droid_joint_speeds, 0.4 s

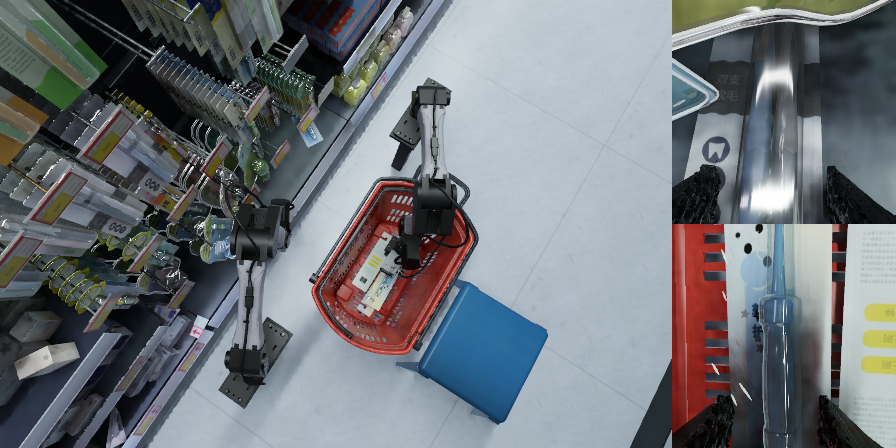R joints 121 175 75 30 5 30, -184 -61 94, -10 35 -93, 100 2 -10, 44. L joints -62 164 69 32 -41 -49, 291 92 195, 74 0 -67, -2 -100 -3, 55. Camera -89 173 1488, 11 -16 -98, -84 -55 0

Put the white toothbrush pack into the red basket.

[0.00, 0.00, 0.00, 0.00, 0.00, 0.00, 0.53, 0.00, 0.01, 0.01, 0.00, 0.00, 0.00, 0.42]
